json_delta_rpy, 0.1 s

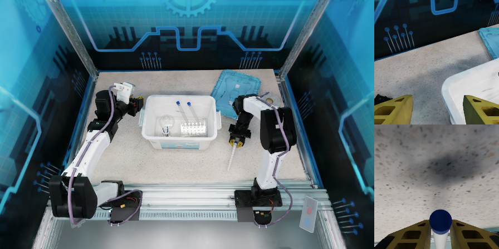R 246 -229 42, -43 14 -89, -34 -94 2, 14. L 380 225 251, 85 -39 -36, -42 -91 0, 43. Camera -165 2 959, 50 0 -87, 0 -100 0

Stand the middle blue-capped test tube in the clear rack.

{"right": {"position": {"x": 1.1, "y": -0.1, "z": 0.5}, "rotation": {"roll": 0.0, "pitch": -0.2, "yaw": 0.0}, "grip": 0.09}}
